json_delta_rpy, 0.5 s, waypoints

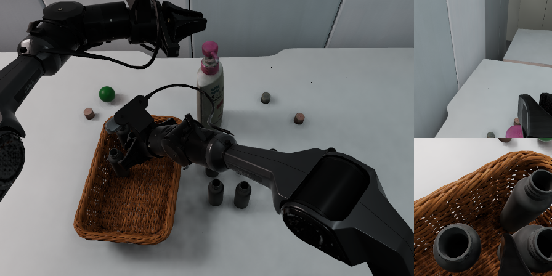R 398 167 76, 45 55 -70, 76 -64 -2, 30. L 495 22 319, 36 -91 -22, -93 -37 0, 9. Camera 3 2 696, 55 1 -84, 0 -100 -1

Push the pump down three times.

{"right": {"position": {"x": 0.9, "y": -0.2, "z": -0.1}, "rotation": {"roll": -0.1, "pitch": -0.4, "yaw": 0.1}, "grip": 0.41}}
